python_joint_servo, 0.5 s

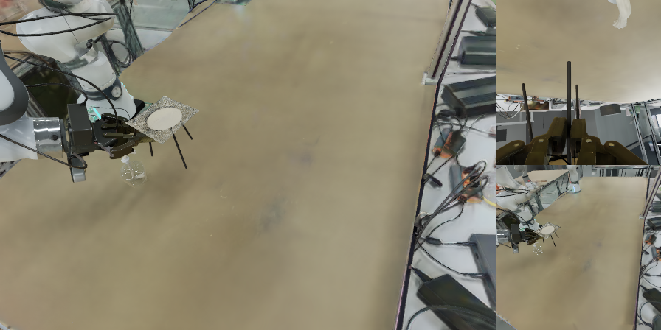R joints -34 3 -29 -143 59 98 38, 357 -188 204, 58 70 -41, -74 67 11, 5. Camera 883 -599 739, -35 56 -75, 90 41 -11
arm.servo_j([-0.588, 0.051, -0.499, -2.500, 1.022, 1.709, 0.670])
arm.gripper.move(0.005)

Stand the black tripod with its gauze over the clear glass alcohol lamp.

arm.servo_j([-0.748, 0.083, -0.654, -2.406, 0.726, 1.465, 0.537])
arm.gripper.move(0.000)
